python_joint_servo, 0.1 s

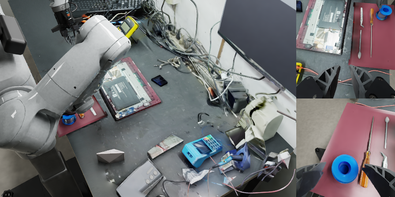R joints 29 -99 -54 -131 97 -10 -13, 127 102 63, -17 54 -82, 96 29 0, 78. L joints -80 -43 123 -105 -57 -22 -47, 285 384 161, 5 -40 -92, -99 -11 -1, 18. Camera 84 -673 1001, 31 55 -77, 87 -49 0
right.servo_j([0.507, -1.730, -0.950, -2.288, 1.687, -0.175, -0.225])
right.gripper.move(0.078)
left.servo_j([-1.390, -0.758, 2.153, -1.834, -1.000, -0.387, -0.827])
left.gripper.move(0.018)

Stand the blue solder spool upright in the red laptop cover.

right.servo_j([0.625, -1.624, -0.937, -2.329, 1.691, -0.154, -0.118])
right.gripper.move(0.079)
left.gripper.move(0.019)
